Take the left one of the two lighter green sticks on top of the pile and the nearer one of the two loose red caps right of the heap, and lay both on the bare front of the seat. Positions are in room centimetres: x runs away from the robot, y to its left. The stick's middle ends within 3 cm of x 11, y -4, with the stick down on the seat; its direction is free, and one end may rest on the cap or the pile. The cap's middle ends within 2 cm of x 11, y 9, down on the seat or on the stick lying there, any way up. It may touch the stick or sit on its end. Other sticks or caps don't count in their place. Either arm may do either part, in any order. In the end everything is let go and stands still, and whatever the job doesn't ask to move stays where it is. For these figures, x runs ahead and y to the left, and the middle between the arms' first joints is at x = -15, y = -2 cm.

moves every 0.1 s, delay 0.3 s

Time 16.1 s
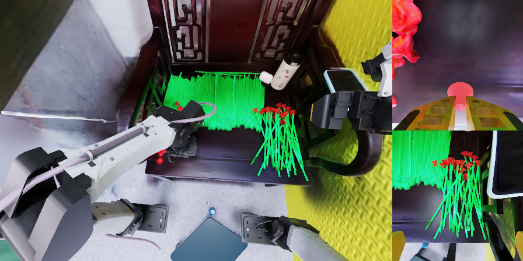C568 R573579291503589546600500492094 L481646288499600498600501492008

L498504513
L499504512
L500504512
L501502511
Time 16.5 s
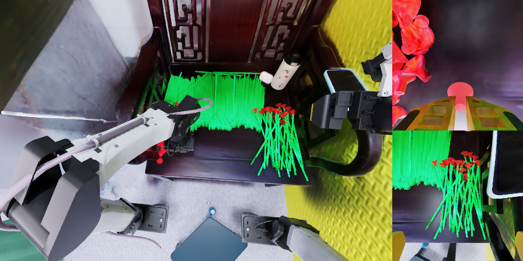C568 R573579291503589546600500492094 L479648292498600497600502491008

L500503509
L500503508
L500503507
L499502505
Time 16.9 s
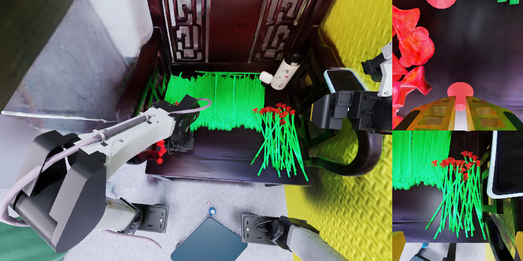C568 R573579291503589546600500492094 L479650293498600497600501491008

L499501504
L499501503
L498501503
L498501503
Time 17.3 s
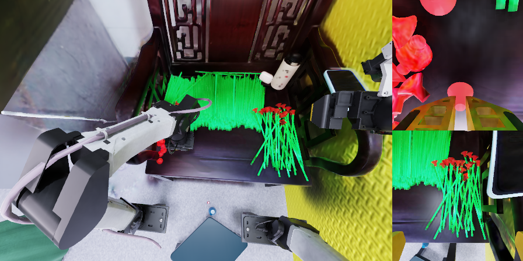C568 R573579291503589546600500492094 L479651294499600498600501490008

L498501503
L498501503
L498501503
L498501502
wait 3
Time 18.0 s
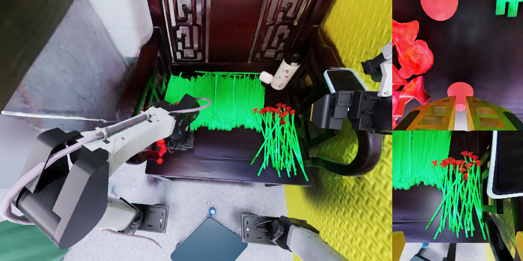C568 R573579291503589546600500492094 L479651295499600498600501490008

hold
R489500506502494501480 L500500499500499500514
R479501512505488502480 L500500499500499500513
R469503521506485503470 L500500499500499500509
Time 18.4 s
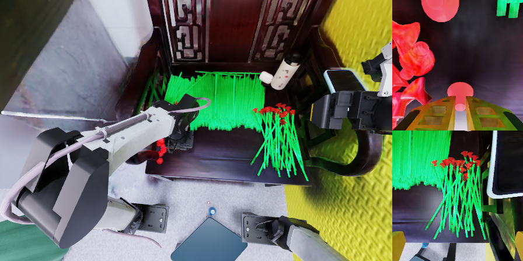C568 R573579291503589546600500492094 L479651295499600498599501490008

R463506523505484503479
R462506524504485503491
R465510526503486504479 L501495500
R467514529502487504479 L501489500
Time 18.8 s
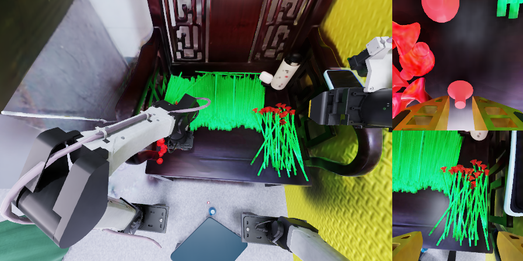C568 R567580296498586551600501502059 L479651295499600498599501490020

R469515529502487504490 L502484501
R470517529502486504479 L510474508504500499500
R472518530503486504479 L519465517508500498500
R472519530503486503491 L523461520510499498500
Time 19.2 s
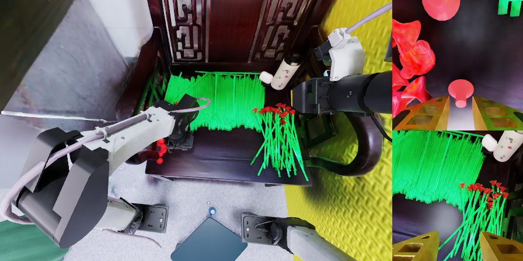C568 R556582306489583555598502518034 L479651294499600497599501490020

R474522530502485503493 L528465522512500498500
R475524530502484503493 L529470523513499499500
R477524530502484503500 L528474524512499500500
R478525529502483503500 L528481525511498501500
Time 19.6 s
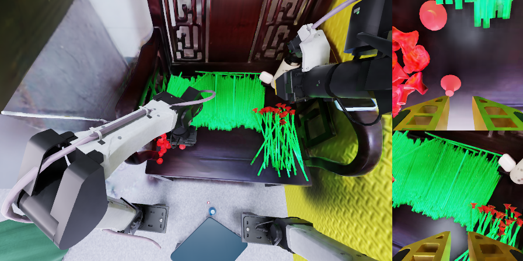C568 R549586317479579557595503530011 L483644298500600501600500490020

R479526530503483503500 L528488525510498502500
R480525530504483503500 L527491524510498502500
R481527529504483503500 L528494525511498501500
R482528529504483503500 L530496528513499501500
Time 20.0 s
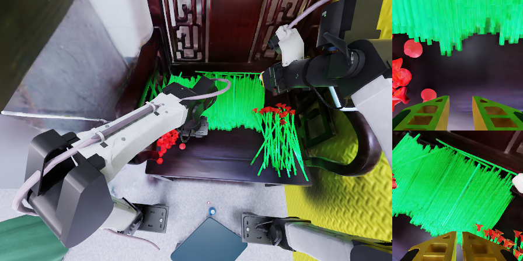C568 R544594329470577557591504542003 L493637305503599512599498490020

R484527528504483503500 L530498528513499501500
R487527528504483503500 L524499524512499501500
R489521528506484504500 L518499521511498501500
R491513527508485504500 L513498517511498501500
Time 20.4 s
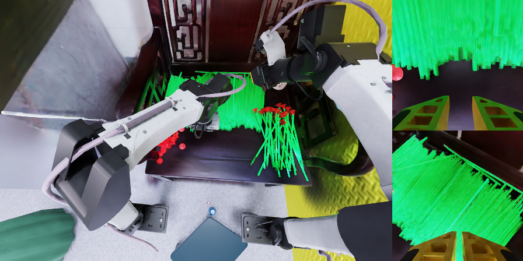C568 R539604339461574555584504555003 L502638312503598520599499490020

R494507523508488503500 L512497515510498501500
R497499516506491503500 L508496510507499501500
R498498513506492503500 L505498508507499502495
R499499513506491503500 L505498508507499501495
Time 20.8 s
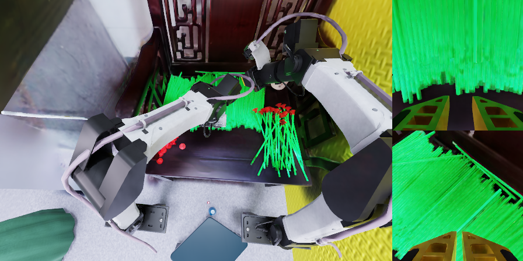C568 R536615347452572549575505566003 L508640317504596529599499490020

R500502513506491503500 L504500505507499502500
R500503512506492503500 L502502502506499503500
R499501511506493502500 L500504500505499503500
R499499511505493502500 L499503500504499503500
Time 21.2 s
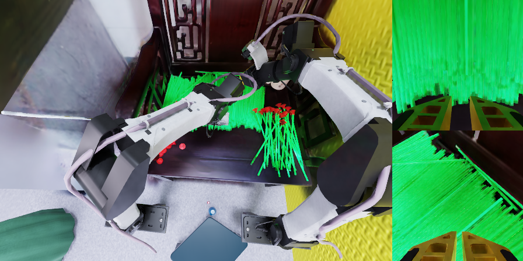C568 R535618350447570548569504572003 L510640320505593536600498490015

R500499511505493502500 L499502500504499503500
R500497509504495502500 L500502502508499502500
R501496506503496502500 L501503502512500502500
R500494506503497502500 L498501499509500503500
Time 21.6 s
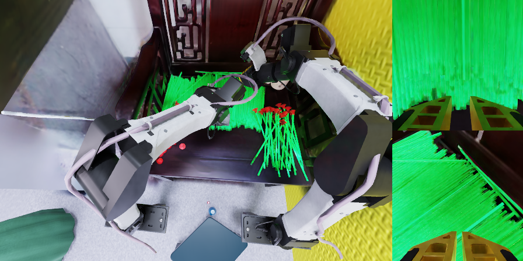C568 R535620352444568547566503575003 L511641321505592539600499490015

R501493505503498502500 L497495498506499503500
R501495504502498502500 L498489501505499501500
R501495504502498502500 L500488502505499501500
R501495505502499502500 L500488501504499501500
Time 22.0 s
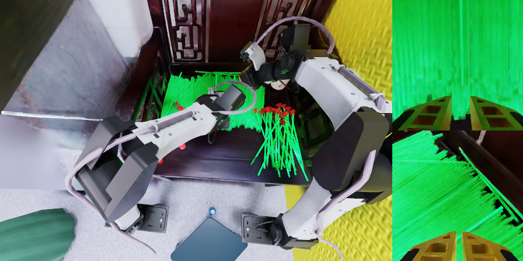C568 R535620353443568546564502577003 L511644321504590544600500490015

R501496505502499502500 L500488501504500500500
R502496504502499502500 L500488500504500500500
R502496504502499502500 L500488500504500500500
R502496504502499502500 L500488500504500500500
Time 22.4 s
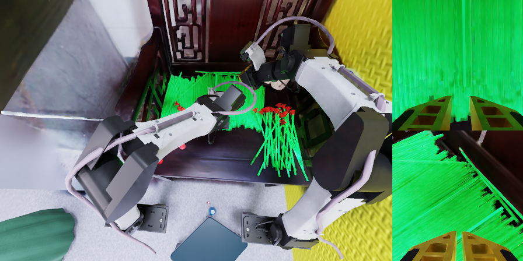C568 R535620353442568546564502577003 L511644321504589545600501490015

R501496504502499502500 L501488501504500500500
R501496504502499502500 L501488501504500500500
R501496504 L501488501504500500500
R501497504 L501488500504500500500
R501497504 L501487501504500500500
R501497504 L501488500504500500500
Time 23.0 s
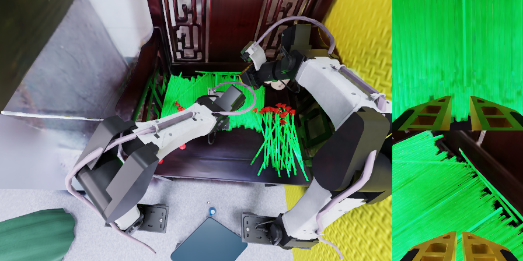C568 R535620353442567546564502577003 L511645321504589545600501490015

R501497504 L501489500503500500500
R501497504 L501489500503500500500
R500497504 L501489501503500500500
R500497503 L501489501503500500500
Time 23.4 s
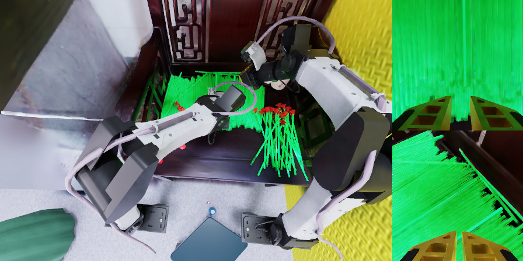C568 R535620353442567546564502577003 L511644321503589546600501490015

R499498501 L501489500503500500500
L501489500503500500500
L501489501503500500500
L501489500503500500500
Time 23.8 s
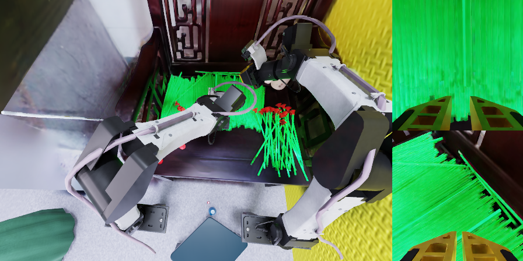C568 R535620354441566547563502577003 L511644321503589546600501490015

L501489500503500500500
L501489501503500500500
L501489500503500500500
L501489500
L501489501503500500500
L501489500
L501489500
L501489501
L501489500
L501489500
L501489501
L501489500
L501489500
L501489500
L501489500
L501489500
L500491501
L499494501
L499498500
hold
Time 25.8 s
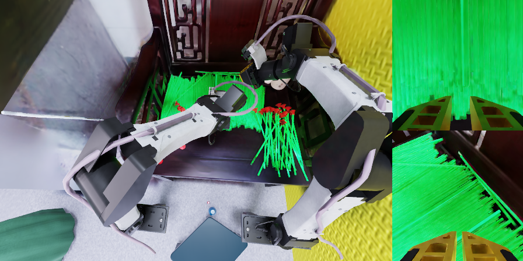C568 R535619354441566547563502578003 L511642321504588547600501490015

hold
L502502503
L503505506
L504509507
L504512508
L504514508
L503518506
L502519506
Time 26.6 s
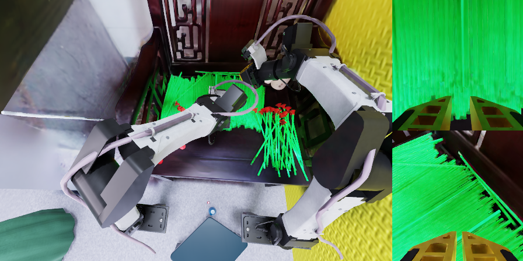C568 R535619354441566547563502578003 L511642322504587549600501490015

L501518505
L500519503
L499519503
L498518502
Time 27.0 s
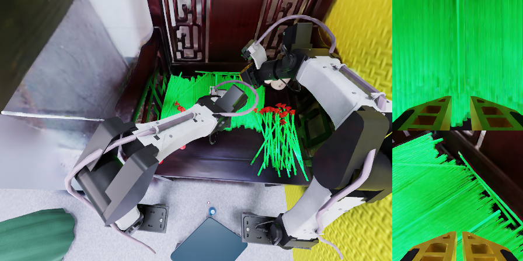C568 R535619354441566547563502578003 L513643323505587550600500490015

L497518501497500502500
L497517501497500502500
L497518500497500502500
L498518500497500502500
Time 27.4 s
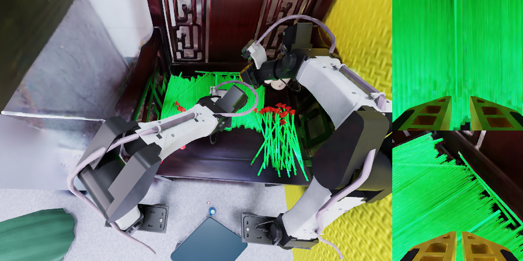C568 R535619354441566547563502578003 L513644324505586550600499490015

L497518500497500502500
L497518500497500502500
L497518499497500503500
L497518499497500503500
L496518499497500503500
L496518500497500503500
L496518500497500503500
L496518500497500503500
L496518500497499503500
L496518500497500503500
L497514500498500502500
L498511500
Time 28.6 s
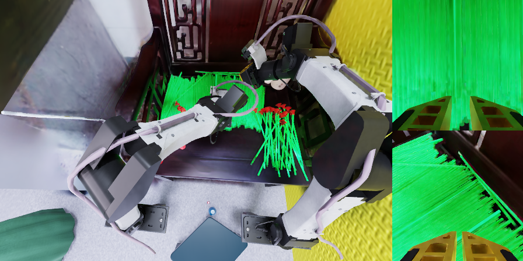C568 R535619354441566547563502578003 L513644324505586550600499490015

L497511499
L497511499
L497511499
L497511499
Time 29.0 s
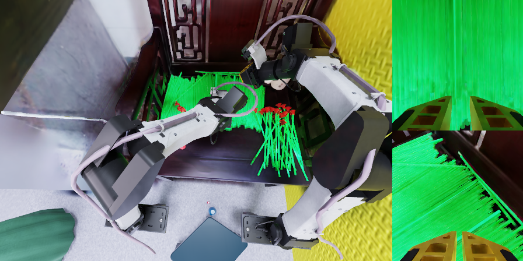C568 R535619354441566547563502578003 L513645324505587550600500490015

L497511499
L497511499
L497511499
L497510498497500502500
L498510497497500502500
L498510497497500502500
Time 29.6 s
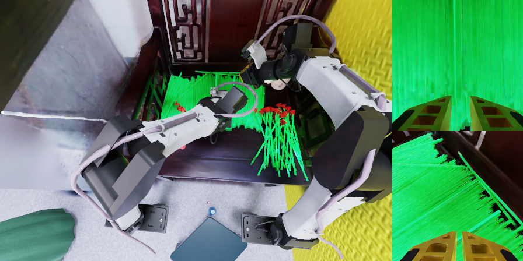C568 R535619354441566547563502578003 L513645324505586550600500490015

L498510497497500502500
L498510497497500502500
L498510497497500502500
L498510497497500502500
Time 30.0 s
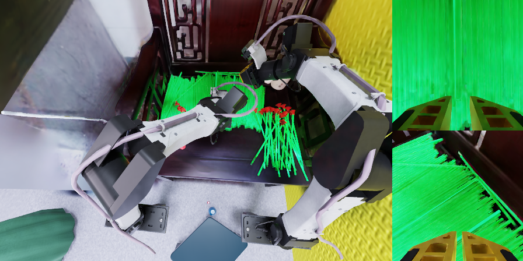C568 R535619354441566547563502578003 L513645324505586550600500491015

L498509497
L498509496
L498509495
L498509495
L497510495497500502500
L497509496
L496510496497500502500
L496510496497500502500
L497510496497500502500
L497510496497500502500
L497509496497500502500
L497509496497500502500
L497509496
L497510496497500502500
L497509496
L497509496
L497509496
L497509494
L497509493
L496509493
L496509494
L496509494
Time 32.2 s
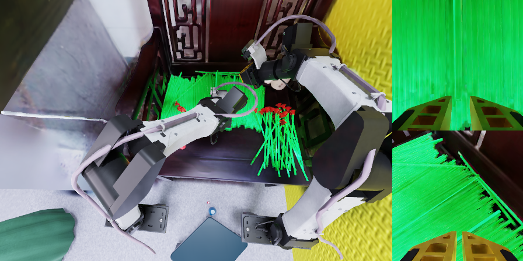C568 R535619354441566547563502578003 L513646324505586550600500491015

L496509494
L496509494
L496509494
L496508495
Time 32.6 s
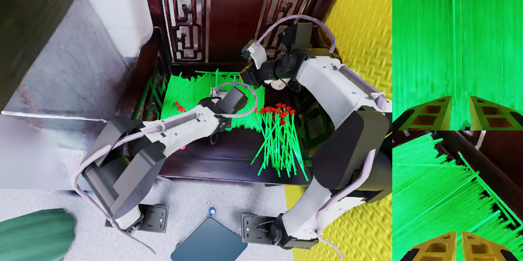C568 R535619354441566547563502578003 L513646324505586550600500490015

L496508495
L496508495
L496508495
L496508495
L496508495
L497508495
L497507495
L497507496
L497507496
L497507496
L497506496
L497506497
L497506497
L498505497
L499505497
L499505497
L499505497
L501484501
L504464504
L508463508
L515465514506500493500
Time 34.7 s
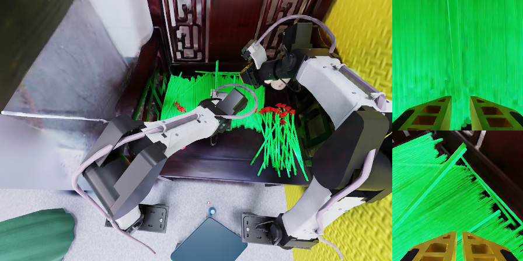C568 R535619354441566547563502578003 L513647322503587548599502490015

L511476509505500494500
L508479507504500495500
L508479507504500495500
L508479507504500495500
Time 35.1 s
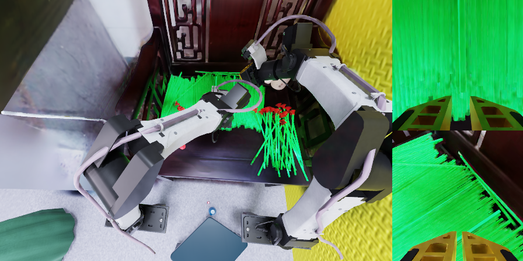C568 R535619354441566547563502578003 L512643322500589545599505490015

L508479507504500495500
L508479507504500495500
L508480506504500495500
L506483504503500496500
L504487502502500497500
L503488502502500497500
L503488502502500497500
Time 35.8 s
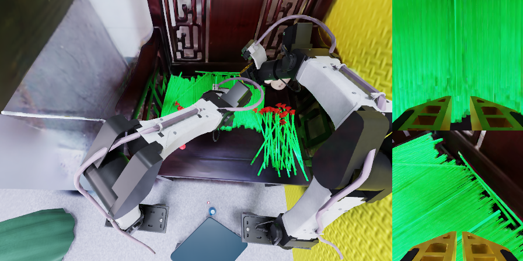C568 R535619354441566547563502578003 L513641323501589546599504490015

L503488502502500497500
L503488501502500497500
L503488501502500497500
L503488501502500497500
L503488502502500497500
L503488502502500497500
L503490501502500497500
L503492501
L502493501
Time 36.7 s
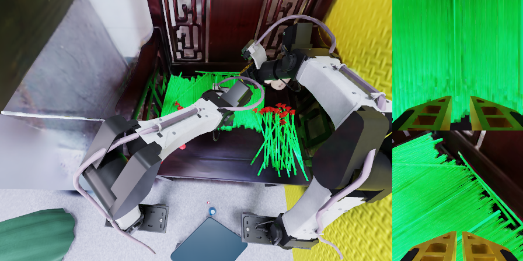C568 R535619354441566547563502578003 L514640323502588547599503490015

L502493501
L502494501
L502494501
R494503506 L501494496
R488506511 L499495492
R481512520 L496499488
R472517523 L493505485
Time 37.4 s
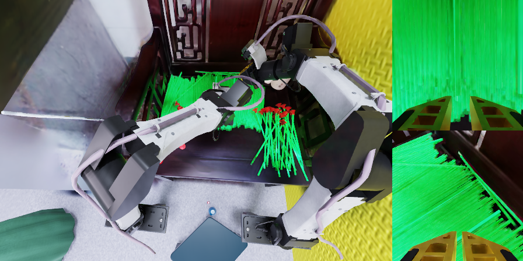C568 R535619354441566547563501578003 L514640323502588547599503490015

R478515518 L494509486
R479517518497502500500 L496512486
R480518522498503500500 L496513487
R484514518499503499500 L496510488
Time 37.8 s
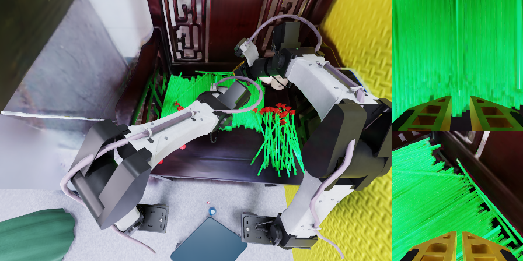C568 R529623360440565547561500579003 L512639322504587549600501490015

R482523515498503499500 L496512490
R481526517499503499500 L497513491
R486522514499503499500 L496512492
R489530507497502499500 L496514492
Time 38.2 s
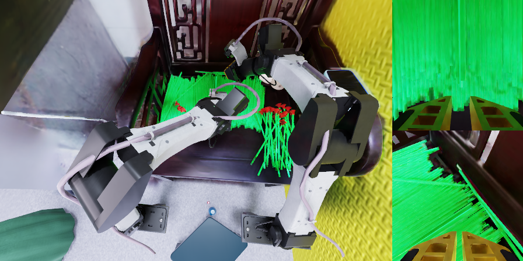C568 R522629366439565546561501579003 L512642319504587548600501490015

R493530505498502499500 L497514494
R495529504498503499500 L496515494
R497531498497503499500 L496517494
R498531493496502499500 L496517495
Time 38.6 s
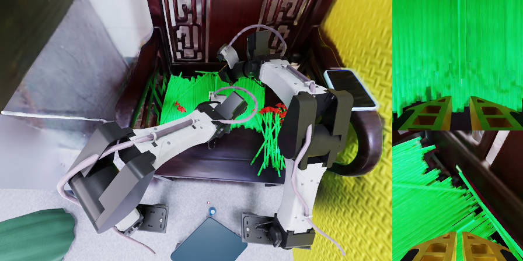C568 R518636370439564547561500579003 L512644318505587549600500490015

R499533489494502499500 L496518495498500503500
R500530490494502499500 L495518494498500503500
R500527490494502499500 L495519495497500503500
R500525490495502499500 L495520495497500504500
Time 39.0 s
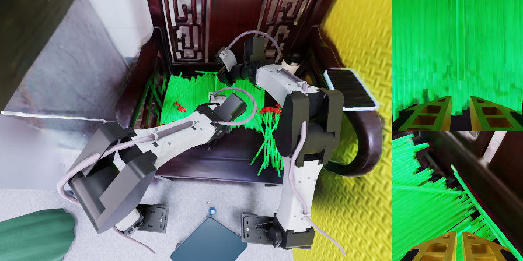C568 R517640371440563549562498578003 L512645319506586550600499490015

R501525490495502499500 L495521495497500504500
R501524489494501499500 L495520496497500504500
R501524490495501499500 L495518496497500503500
R501524490495501499500 L496516496498500503500
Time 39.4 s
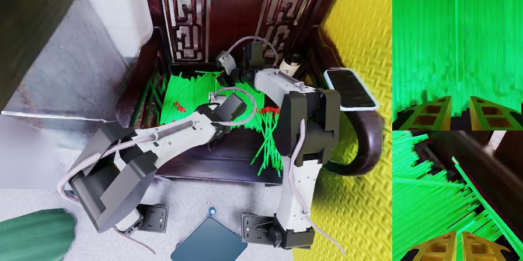C568 R517643371440563549562499578003 L512645319506586550600499490015

R501524489495501499500 L496516496498500503500
R501523489494501498500 L496516496498500503500
R502523489494502498500 L496516496498500503500
R502522489493502498500 L495516496498500503500
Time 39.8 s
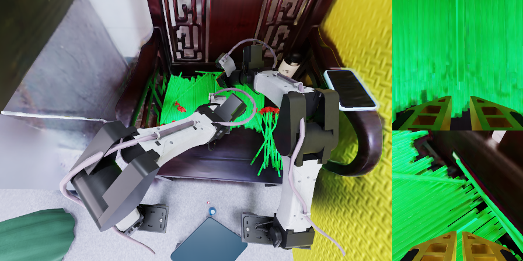C568 R517645370439562550562498578003 L512646319506587550600499490015

R502522489493502498500 L496516495498500503500
R502522489493502498500 L495515495497500503500
R502522489493502498500 L495513495498500503500
R502522489493502498500 L495513495498500503500
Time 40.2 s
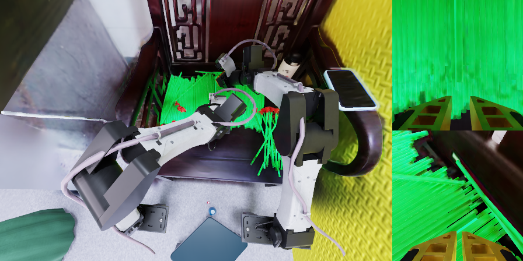C568 R517645371439562550562498578003 L512647319506587550600499490015

R502522489493502498500 L495512495498500503500
R502522489493502498500 L495512495498500503500
R502522489493502498500 L495512495498500503500
R502521489494501498500 L495512495498500503500
R502521489494501498500 L495512495498500503500
R502521489494501498500 L496511496
R502521489493501498500 L498507498
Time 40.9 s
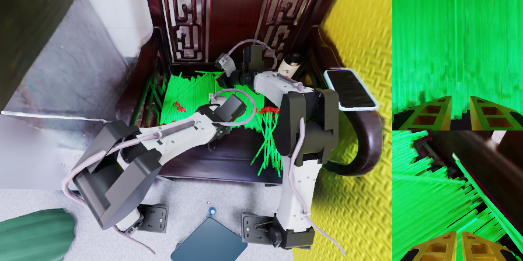C568 R517645371439562550562498578003 L512647319506587550600499490015

R502521489493501498500 L499502499
R502521490494501498500
R502520490494501498500
R502521489493501498500
